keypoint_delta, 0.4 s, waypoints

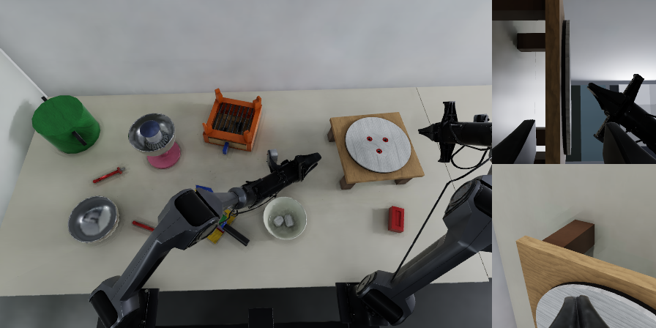R 521 708 454, -26 79 56, 1 58 -82, 0. L 196 755 384, 87 -1 50, 1 -100 -4, 39. Camera 857, -1 90 44, 100 1 0

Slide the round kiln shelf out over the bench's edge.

R500500500500500500500500500 L507505492503495493506504489
